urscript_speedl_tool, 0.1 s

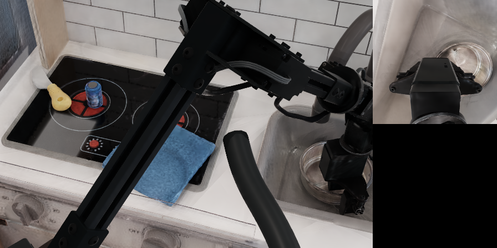R 202 608 469, 0 100 -1, -15 1 99, 31. Camera 567, 0 71 70, 100 0 0

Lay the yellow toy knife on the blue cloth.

speedl(in_tool([-0.001, 0.008, -0.095, 0.00, 0.00, 0.00]), a=5)
rq_move(97)
